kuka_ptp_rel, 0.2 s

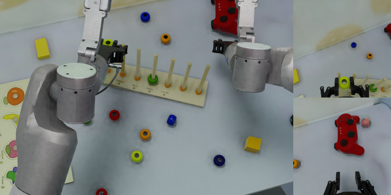R joints 85 46 -115 -97 128 -8 -58, 542 -287 75, 63 -24 -74, -36 -93 0, 33. L joints -35 8 31 -94 -48 68 30, 569 4 158, 70 -31 -64, -41 -91 -2, 24. Camera 131 44 842, 39 -12 -91, -28 -96 0

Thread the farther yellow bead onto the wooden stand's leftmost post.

R: GRIP(32.3)
L: PTP_REL {A1 -3.42, A2 2.90, A3 4.19, A4 3.20, A5 -6.07, A6 -3.66, A7 1.74}
L: GRIP(17.9)
